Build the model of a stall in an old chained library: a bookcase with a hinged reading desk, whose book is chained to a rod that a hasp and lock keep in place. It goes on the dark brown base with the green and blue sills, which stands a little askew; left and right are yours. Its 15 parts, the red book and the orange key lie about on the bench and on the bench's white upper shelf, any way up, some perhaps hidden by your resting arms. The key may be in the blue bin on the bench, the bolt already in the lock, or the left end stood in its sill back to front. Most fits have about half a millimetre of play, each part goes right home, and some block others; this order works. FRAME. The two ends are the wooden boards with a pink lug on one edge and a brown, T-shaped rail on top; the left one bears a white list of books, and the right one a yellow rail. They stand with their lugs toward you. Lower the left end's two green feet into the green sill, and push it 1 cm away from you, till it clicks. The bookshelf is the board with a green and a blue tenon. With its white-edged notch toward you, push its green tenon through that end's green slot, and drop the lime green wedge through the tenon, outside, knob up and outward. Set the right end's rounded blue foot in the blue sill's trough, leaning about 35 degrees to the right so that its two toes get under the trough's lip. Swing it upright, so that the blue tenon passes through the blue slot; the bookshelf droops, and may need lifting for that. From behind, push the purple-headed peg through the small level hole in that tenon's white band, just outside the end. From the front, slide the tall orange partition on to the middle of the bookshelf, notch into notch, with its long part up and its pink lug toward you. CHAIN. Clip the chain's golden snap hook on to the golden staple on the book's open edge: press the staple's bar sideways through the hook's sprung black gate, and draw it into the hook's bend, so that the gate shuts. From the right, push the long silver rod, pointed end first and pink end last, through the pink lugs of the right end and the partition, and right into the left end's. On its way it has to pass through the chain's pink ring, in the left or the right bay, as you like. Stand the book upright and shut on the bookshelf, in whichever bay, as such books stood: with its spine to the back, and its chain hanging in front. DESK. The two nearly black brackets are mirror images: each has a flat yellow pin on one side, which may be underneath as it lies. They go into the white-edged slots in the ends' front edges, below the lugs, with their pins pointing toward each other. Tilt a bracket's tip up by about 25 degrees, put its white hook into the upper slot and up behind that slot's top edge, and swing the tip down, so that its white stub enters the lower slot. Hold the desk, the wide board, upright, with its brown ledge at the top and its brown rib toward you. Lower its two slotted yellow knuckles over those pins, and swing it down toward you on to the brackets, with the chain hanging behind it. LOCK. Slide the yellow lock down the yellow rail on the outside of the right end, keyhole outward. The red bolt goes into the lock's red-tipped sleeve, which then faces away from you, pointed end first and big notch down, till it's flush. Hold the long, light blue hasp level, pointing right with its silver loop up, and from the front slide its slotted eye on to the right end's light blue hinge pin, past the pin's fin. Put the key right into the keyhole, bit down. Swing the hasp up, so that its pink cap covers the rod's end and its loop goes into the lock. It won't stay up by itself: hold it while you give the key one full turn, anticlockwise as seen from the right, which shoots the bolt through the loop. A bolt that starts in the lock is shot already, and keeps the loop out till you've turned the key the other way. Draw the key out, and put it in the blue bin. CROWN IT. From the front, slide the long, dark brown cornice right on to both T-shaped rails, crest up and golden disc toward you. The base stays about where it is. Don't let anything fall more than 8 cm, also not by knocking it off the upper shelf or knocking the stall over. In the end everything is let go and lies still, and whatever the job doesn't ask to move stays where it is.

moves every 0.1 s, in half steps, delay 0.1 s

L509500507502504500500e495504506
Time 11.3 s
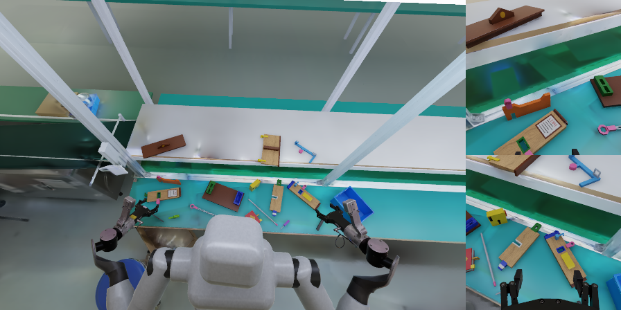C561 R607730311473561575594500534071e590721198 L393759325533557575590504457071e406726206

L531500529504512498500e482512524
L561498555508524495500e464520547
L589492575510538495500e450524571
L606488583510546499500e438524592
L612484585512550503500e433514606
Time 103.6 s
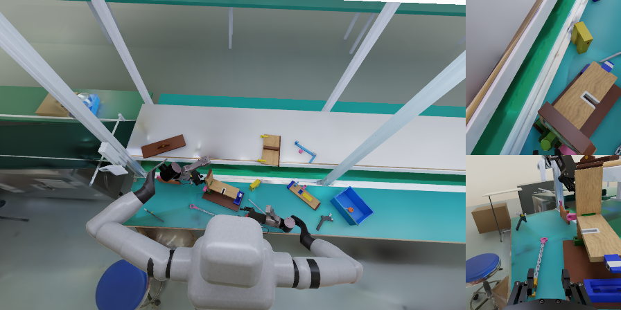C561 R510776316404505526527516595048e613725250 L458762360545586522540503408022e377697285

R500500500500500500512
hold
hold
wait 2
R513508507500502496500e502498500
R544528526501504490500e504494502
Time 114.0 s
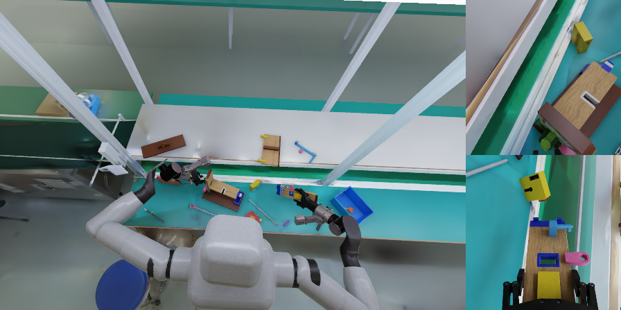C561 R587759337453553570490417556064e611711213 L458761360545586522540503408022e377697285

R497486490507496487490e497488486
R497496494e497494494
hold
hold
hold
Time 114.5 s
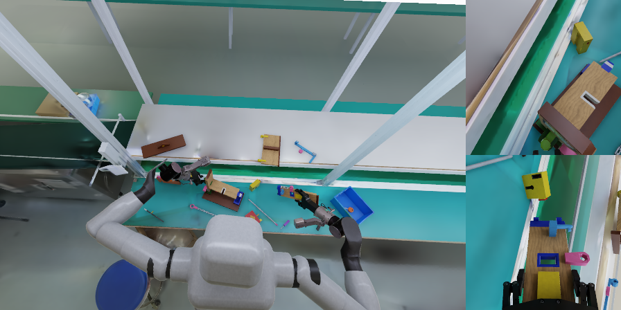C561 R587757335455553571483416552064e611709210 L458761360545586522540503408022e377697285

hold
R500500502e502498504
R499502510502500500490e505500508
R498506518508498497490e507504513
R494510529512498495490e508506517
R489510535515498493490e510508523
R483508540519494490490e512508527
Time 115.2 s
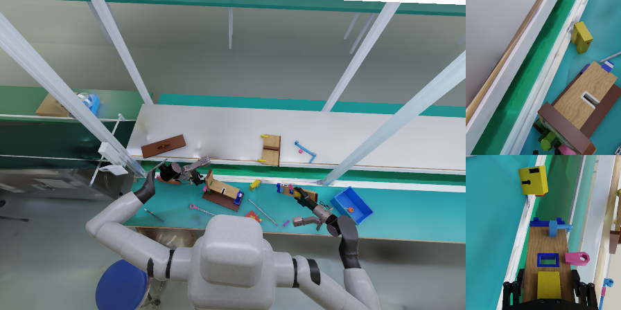C561 R586758340456550575480413545064e612709213 L458761360545586522540503408022e377697285

R479508540521492490490e513510531
R473506540525490488490e513508533
R463504535529484487490e515506535
R452502528531480485490e515504539
R446502521531476485490e515504539
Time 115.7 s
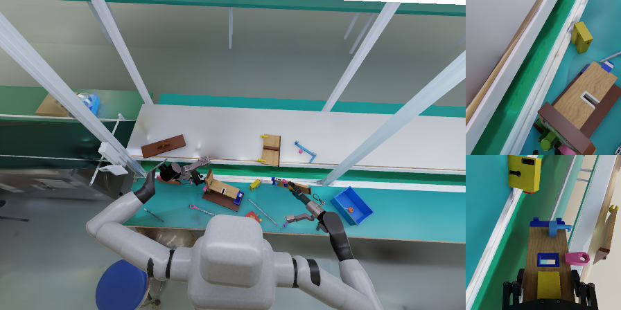C561 R579759349453536581466408521064e615711220 L458761360545586522540503408022e377697285

R434500508531470485490e516502541
R429502494533466483490e515498539
R426504476531460483490e513494537
R426508460529456485490e513492537
R429512448527456488490e513492535
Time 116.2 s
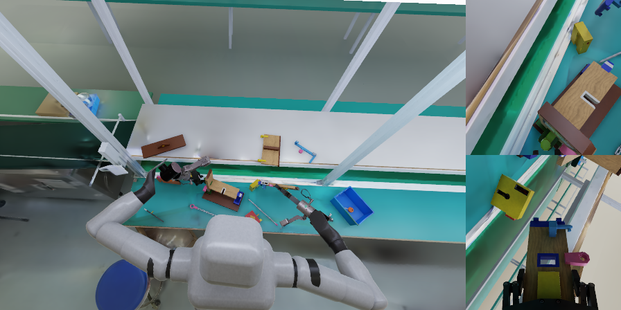C561 R561759347433520571452414479064e619711230 L458761360545586522540503408022e377697285

R434520435523454488490e511490531
R443522425519454488490e511488529
R457524421515456491490e510488525
R469524420511460493490e508488521
R480524427507466493490e508488517
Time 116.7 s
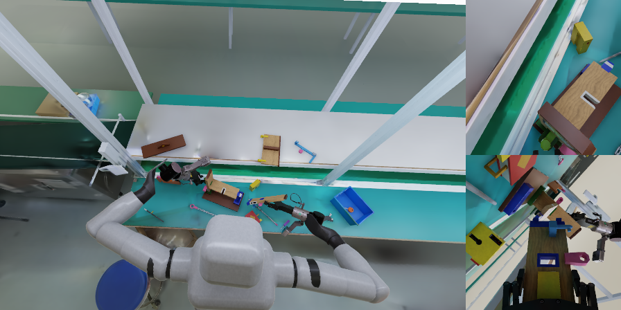C561 R546764328410516541461426445064e621708237 L458761360545586522540503408022e377697285

R486520437505470494490e505490514
R494516454504478496490e503494510
R500508476502488498490e503496506
R501504492e502496502
hold
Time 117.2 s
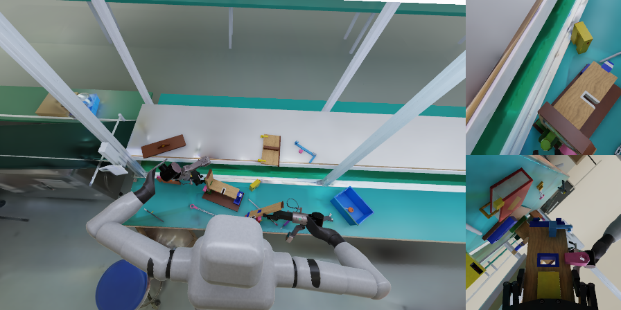C561 R543767315404518522471430435064e622707239 L458761360545586522540503408022e377697285

hold
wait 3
R498500500e502498502
R496502502502500498490e500498504
R490502505504498498490e501500510
R485502507506496497490e501502516
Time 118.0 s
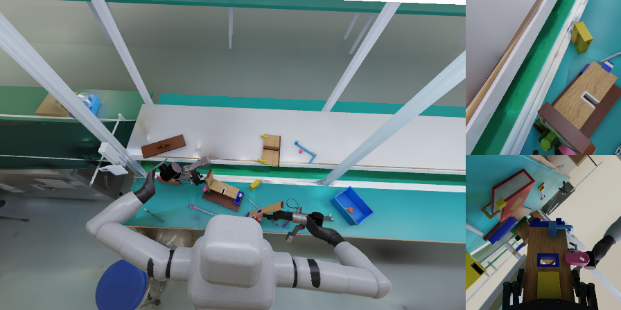C561 R543768315404519522471431434064e622706240 L458761360545586522540503408022e377697285

R481502512508496497490e502502520
R477502514510496495490e502502524
R475504514512494495490e502500526
R475502514514494495490e501500530
R477504518515494493490e501496532
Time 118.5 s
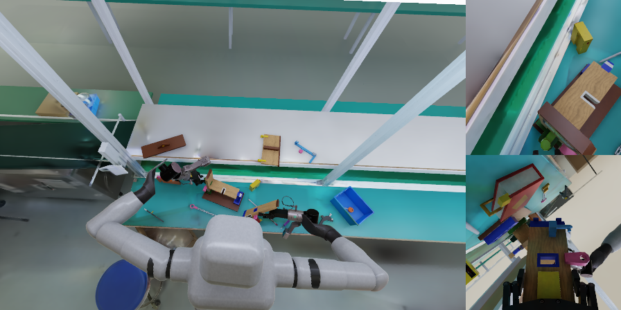C561 R537769318404521520471437428064e623707246 L458761360545586522540503408022e377697285

R478504520515492491490e501492536
R480502522515492491490e501490536
R486500523517494490490e503484534
R490502523519496488490e503480534
R496502522519496488490e503476532
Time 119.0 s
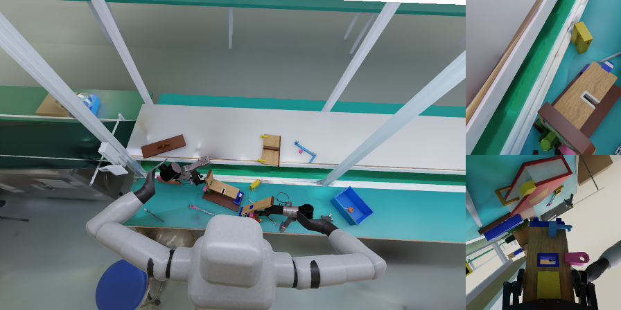C561 R533771323405526518471450418064e623704254 L458761360545586522540503408022e377697285

R498500522519494488490e503476530
R504500524519496486490e502474528
R510498525519498486490e502470524
R514496525517498488490e502470520
R518494527517500488490e502470518
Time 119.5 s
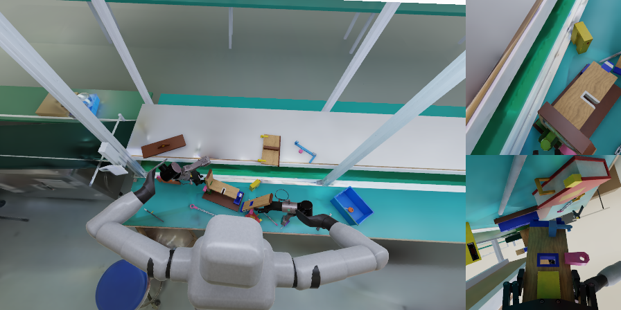C561 R533772328408533520469468411064e624698261 L458761360545586522540503408022e377697285

R522494526517502488490e503468514
R524492522515502491490e503470510
R524492520513500491490e501474508
R524492520513502491490e500476504
R522492520513504493490e502478502
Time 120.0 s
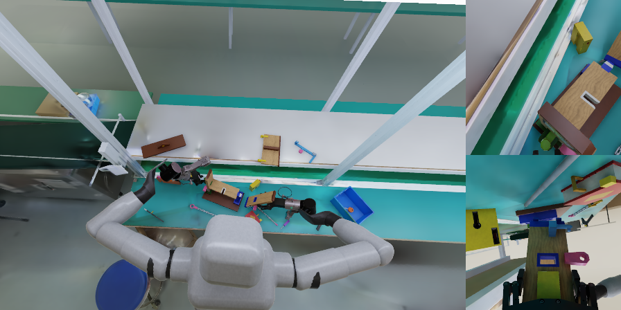C561 R539771333411539526466482408064e624691264 L458761360545586522540503408022e377697285

R519492514510502495490e500482502
R515492511508502495490e500484500
R513494511506502495490e500488500
R506496505e500494500
R502498504e500498500
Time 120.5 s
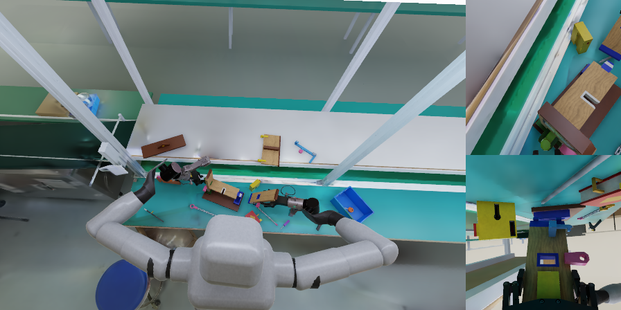C561 R543769336414540530463490407064e624687265 L458761360545586522540503408022e377697285

hold
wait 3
R468500505e497502514
R410500508e488508541
R394496499e484510550
R437496491e490504527
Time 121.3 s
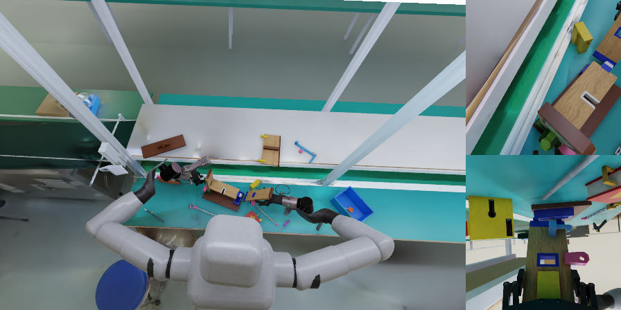C561 R533769338414541531462491408064e623688269 L458761360545586522540503408022e377697285

R484500495
hold
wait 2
R492504503
R484508505
R486506503
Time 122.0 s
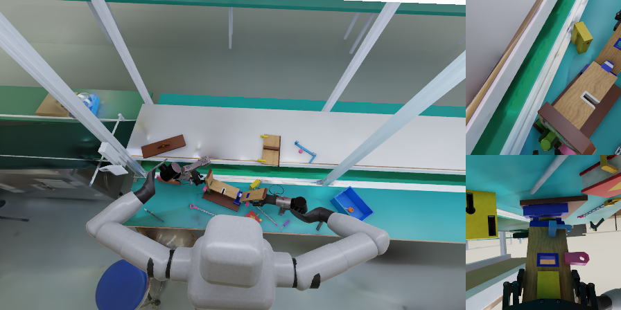C561 R528770338414541530463491407064e622688272 L458761360545586522540503408022e377697285

R488504503
R487504507
R487504507
R492504503
R498506500e500510498
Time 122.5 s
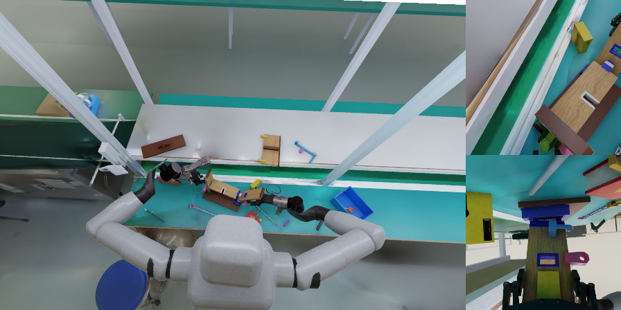C561 R525771339414541530463491407064e620689276 L458761360545586522540503408022e377697285

R500508502e500510496
R502508500
R502506502
R501502506
R500500504504500498490
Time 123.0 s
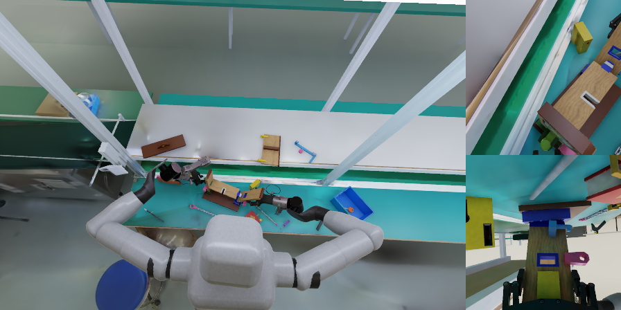C561 R525773339414541530463491407064e620691276 L458761360545586522540503408022e377697285

R498500498506500497490
R500500496508500497490
R500502496508500497490
R500502496506502497490
R500502496508502497490
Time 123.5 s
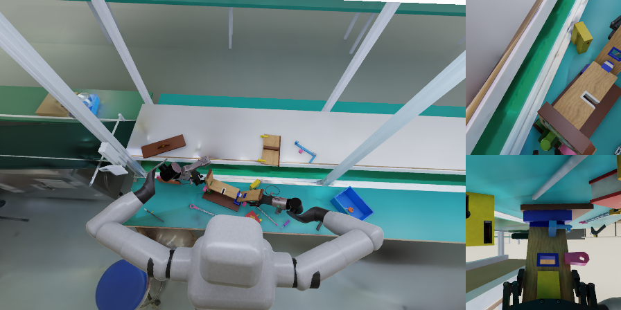C561 R524773338415541532464497407064e620691275 L458761360545586522540503408022e377697285

R502504498
R502506500
R502506500
R502508500
R504510500
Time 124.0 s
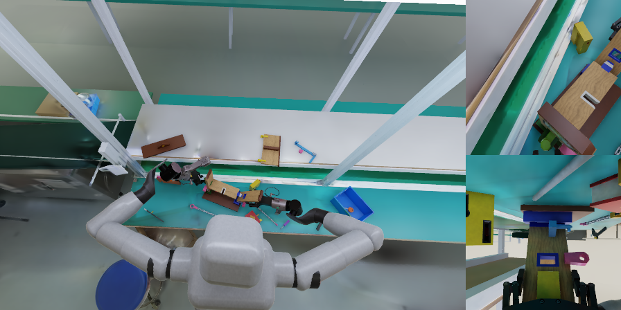C561 R523774338415541533463500407064e620691275 L458761360545586522540503408022e377697285

R502510500
R502510500
R502510500
R502510500
R502512500
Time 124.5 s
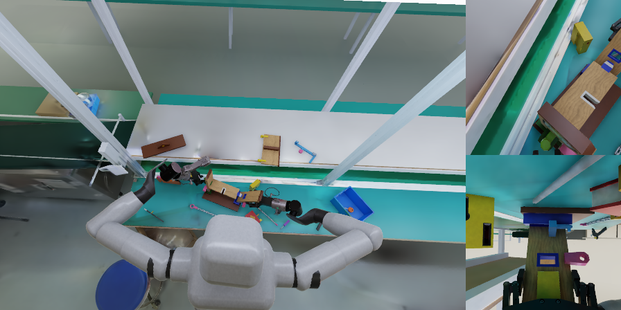C561 R524774338415540534463500407064e620692275 L458761360545586522540503408022e377697285

R502512500
R502512498
R502512498
R502512498
R502512498
R502512498
R502512498
R502512498
R502512498
R502512498
R502512498
R502512498
R502512498
R504512498
R506510495496500498490
R505510494
R503510494
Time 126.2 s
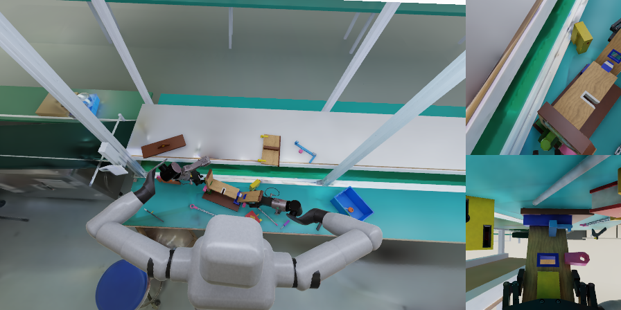C561 R524775338415540533463500407064e620692276 L458761360545586522540503408022e377697285

R502508496
R501510494
R501508494
R501508494
R504508496
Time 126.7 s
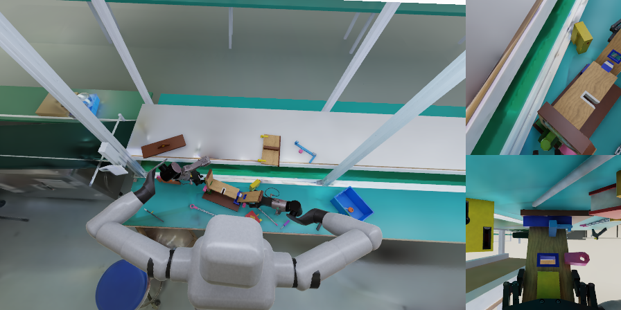C561 R524775338415540534463500407064e620692276 L458761360545586522540503408022e377697285

R504508496
R502508496
R502506496
R502504496
R502504496
R500504498
R500502498
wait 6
L487500491e493494485
L465500471e480484460
L461500465e478480454
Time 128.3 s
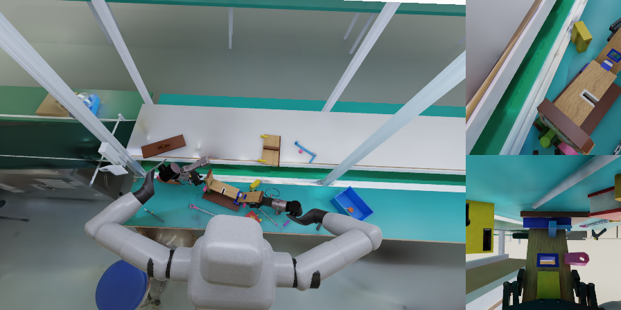C561 R524776337415540533463499407064e620692276 L456761358545586522540503408022e376697284

L478500480e488490475
L495502492
hold
hold
hold
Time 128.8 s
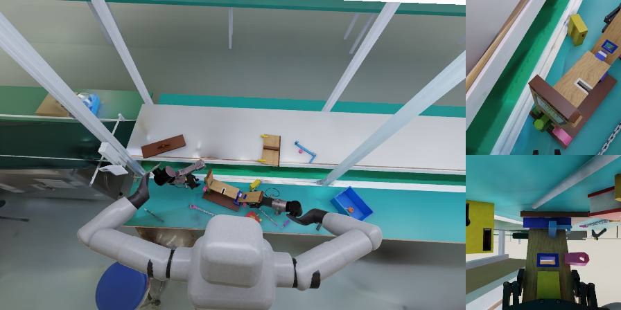C561 R524776337415540533463499407064e620692276 L452762355545586522540503408022e374695278

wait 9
L500500500500500500511
L500500500502500500511
L500500500502500500507
hold
hold
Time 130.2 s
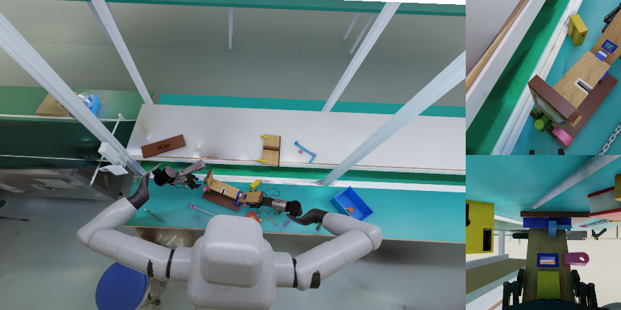C561 R524776337415540533463499407064e620692276 L452762355545586523540504408032e373695278

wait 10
L500502502e500502502
L496512504505500506500e500506500
L491526507511502511500e502512496
L492536505515504513500e499518492
L491542507519506512500e501522488
L491542507523506514500e501526484
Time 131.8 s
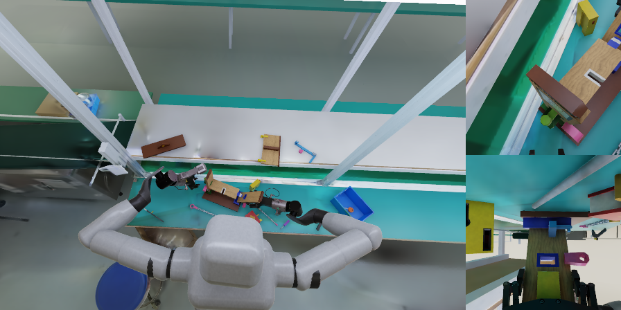C561 R524776337415540533463499407064e620692276 L449767357538587532538517409032e373697277

L490542505526506518500e500528480
L494538503528508518500e500528476
L498530500529510516500e500528472
L500520498531510513500e499526466
L505510494533510511500e499522464
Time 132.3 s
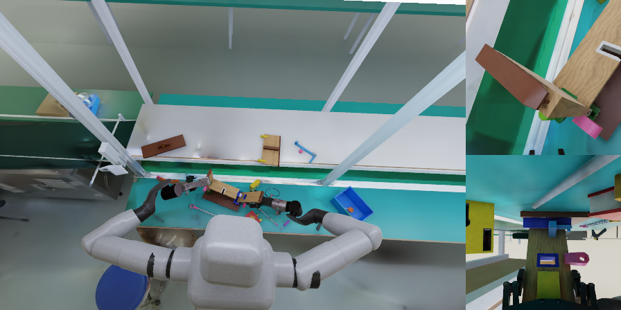C561 R524776337415540533463499407064e620692276 L446774361527580554526548416032e373704271

L509502491533510511500e499518464
L511496487531510509500e499516464
L513488485529510508500e499512464
L515484483527510506500e499508466
L515482483523510506500e500506472
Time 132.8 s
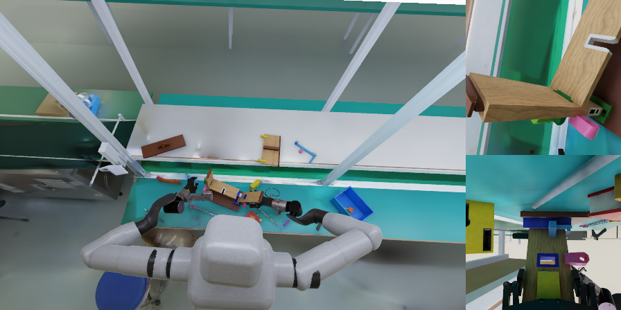C561 R524776337415540533463499407064e620692276 L447771361526561575513574434032e373707262

L513484483518508504500e500504476
L511486487514504501500e500502482
L507494489506502501500e499502490
L504500496e500502496
hold
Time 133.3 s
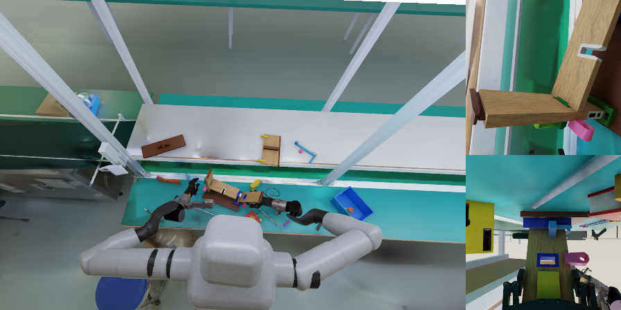C561 R524776337415540533463499407064e620692276 L450767358528552581507583444032e372708257

hold
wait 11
L500496504504502500500e500498498
L499484514512504499500e500500496
L498470522524506498500e499500490
L498458526534510497500e501502486
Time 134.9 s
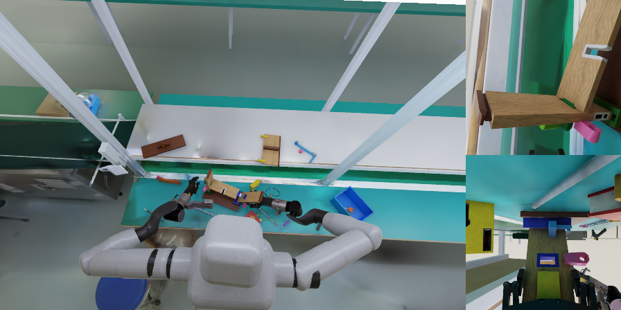C561 R524776337415540533463499407064e620692276 L450764360530546584507587450032e372708256

L500452522540514495500e501502484
L499446512544518494500e500500480
L500448496546522494500e500500478
L502452476543524492500e500498476
L500460458539526491500e500498476
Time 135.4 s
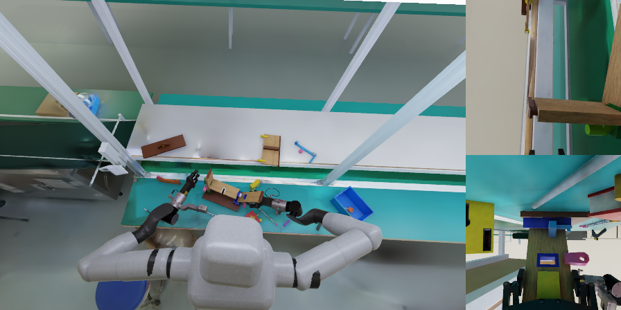C561 R524776337415540533463499407064e620692276 L452748363548507588507599489032e372708252

L499468442533528489500e500496476
L494478434525528488500e500494476
L490486431519528486500e500494478
L484492433515524487500e500494480
L483496443509520489500e501494484
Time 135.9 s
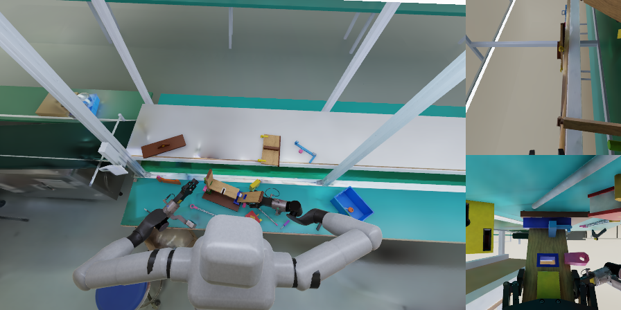C561 R524776337415540533463499407064e620692276 L452739347568477570519597513032e373707246

L486498457503514492500e499494488
L490500475502508496500e499496492
L495502490e500498496
hold
hold
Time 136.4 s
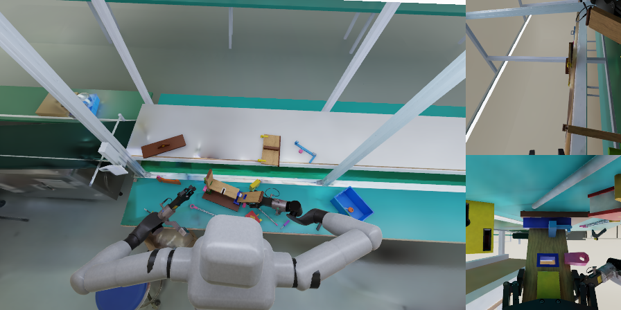C561 R524776337415540533463499407064e620692276 L450739339573471562525596515032e373707244

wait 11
L500502500e500500500
L504504502500498498500e500504502
L508508503e502508504
L512512505498496498500e503512506
L517516507e503514510
L525518506496496498500e505518514
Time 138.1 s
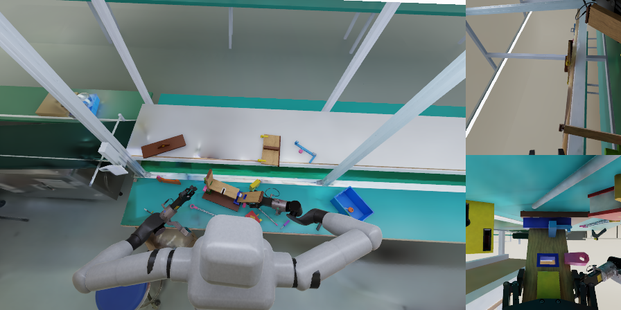C561 R524776337415540533463499407064e620692276 L451741340571471564526595514032e373708245

L527520510496496496500e506520518
L535522507496496496500e506524524
L539526509e508524527
L545528506496498498500e509524531
L547530506494500501500e509522535
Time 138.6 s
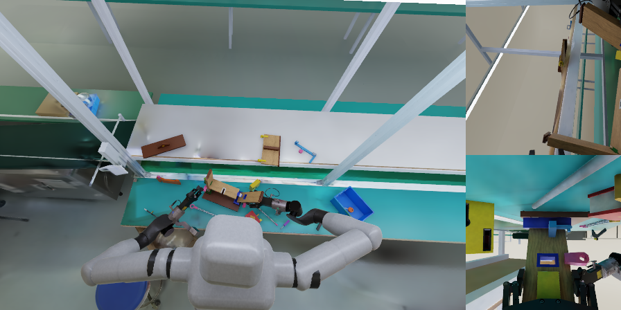C561 R524776337415540533463499407064e620692276 L459747341568472568528595511032e375714251

L552532503494502503500e509520537
L552532503494502505500e510518541
L554532499495502506500e510516545
L554532495497504508500e510512549
L552534494497506508500e512510551
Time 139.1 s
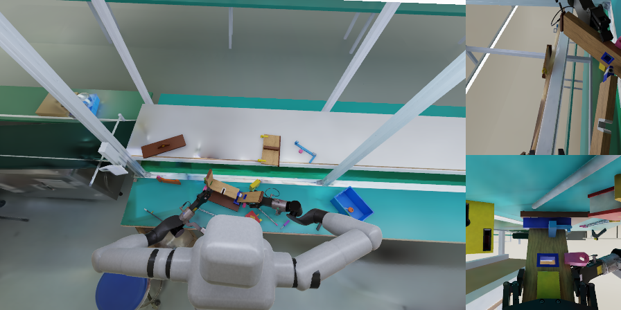C561 R524776337415540533463499407064e620692276 L472756342569479569524597506032e377718261

L548536494497506510500e512504551
L543536492497506514500e510500551
L537536491499506516500e510494549
L529536489499506516500e510492547
L521536490500506518500e508488543
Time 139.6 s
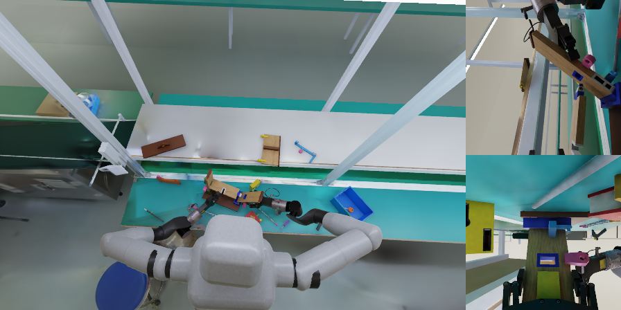C561 R524776337415540533463499407064e620692276 L483766339574489566513599502032e380719273

L513534493502506518500e507486540
L508530495502506518500e507484538
L504528496501504516500e505484532
L500522498501504514500e504486526
L498518498501504512500e504488522
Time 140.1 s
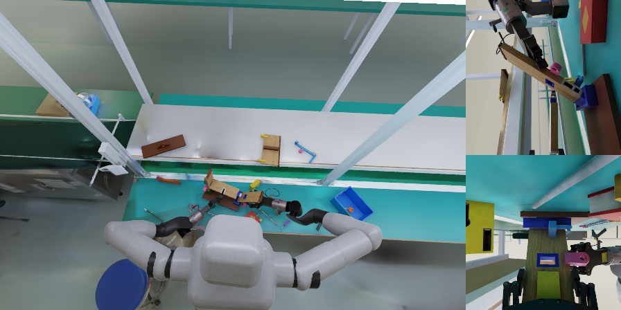C561 R524776337415540533463499407064e620692276 L485775337578500563498600502032e382716282

L496514500503502510500e503490516
L498508500e503496510
Le502498504
hold
hold
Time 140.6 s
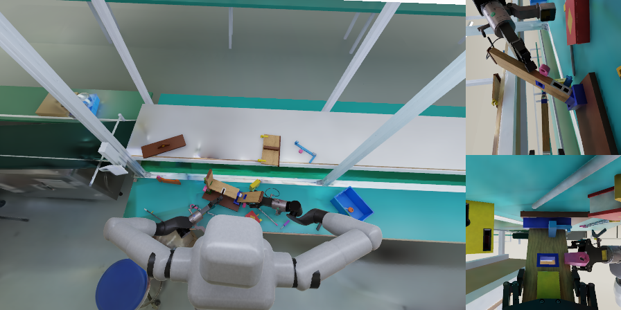C561 R524776337415540533463499407064e620692276 L485777337578504562493600503032e383714285

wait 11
L511502511e507506507
L534502527e520516522
L541498533e524518524
L526496518e513510513
L506498505
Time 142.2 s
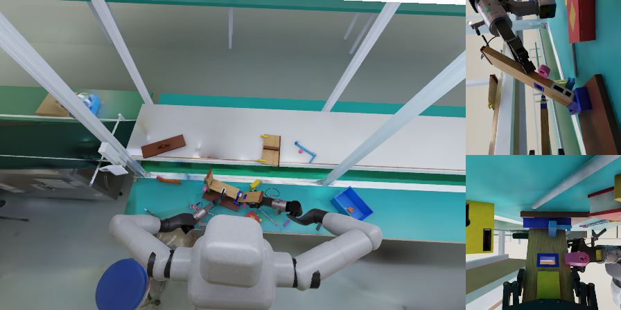C561 R524776337415540533463499407064e620692276 L490778341578504562493600503032e386717288

hold
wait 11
L513502513e509506509
L541504535e528518526
L552500540e535522529
L532496523e519512516
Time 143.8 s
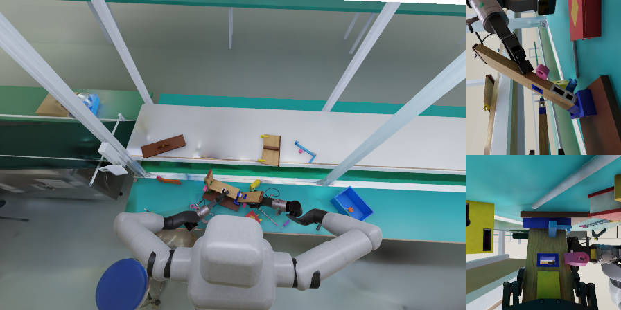C561 R524776337415540533463499407064e620692276 L495778346578505562492600502032e388718291

L509498507
hold
hold
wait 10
L502500502500500500467
L504500504500500500467
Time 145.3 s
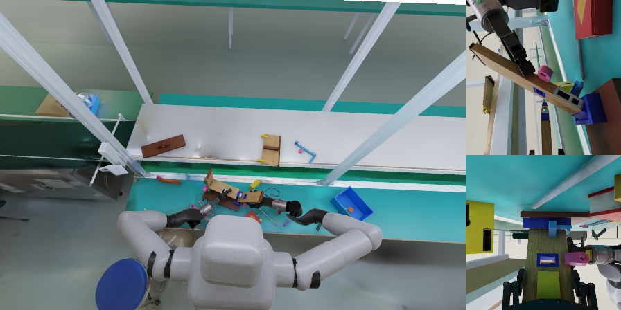C561 R524776337415540533463499407064e620692276 L498778348578504562493600503026e391720292

L504500504500500500480
L502500502500500500489
L502500502500500500489
L502500502500500500489
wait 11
R494498501497500492490 L500494502498500496490
R488492505495500484490 L500490500497500492490
R488492505495500488490 L500492500497500494490
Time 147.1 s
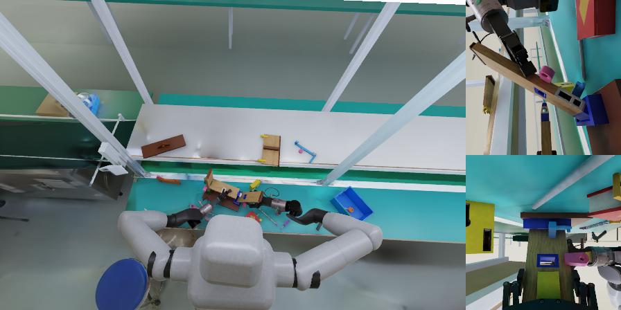C561 R524776338417544533463499407064e620691276 L498777348578503562494600502012e391720293

R486490505495500486490 L498492500497500494490
R483488508492500481490 L498488498497500490490
R483488508494498482490 L498492498497500494490
R486490505497498488490
R488492505497500490490
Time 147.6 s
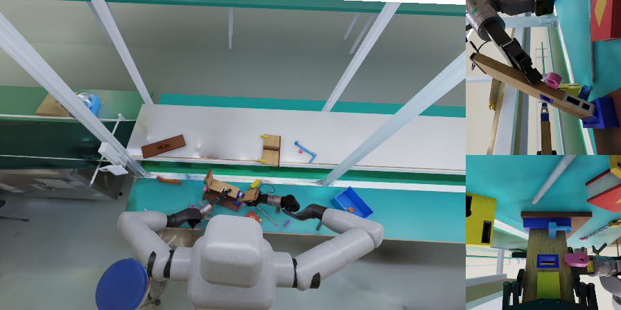C561 R521774339424557530463499407064e620688278 L498776348579500562499600500012e391720292

R488492505497500490490
R488494505497500490490
R490494505497500492490
R490494505497500494490
R490496505497500494490
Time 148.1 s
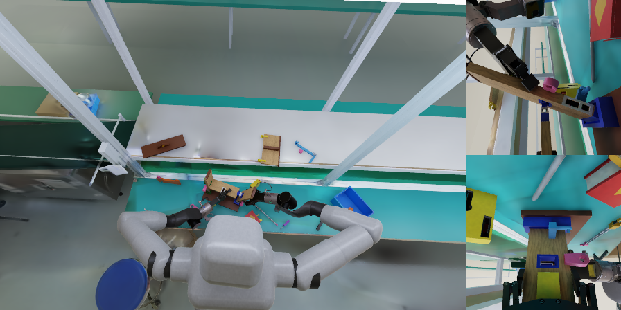C561 R519773339429564528463499407064e618686280 L498776348579501562499600500012e390720292

R490496503497500494490
R492496503497500494490
R494496503
R494496503500498496490
R494496503497500494490
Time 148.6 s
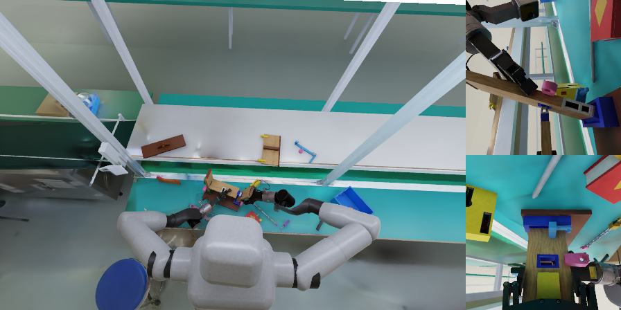C561 R518772340432568527463499407064e617685283 L498775348579501562499600500012e390720292

R492496503497500494490
R494496503497500494490
R494496503497500494490
R492496503497500494490
R492496503499500494490
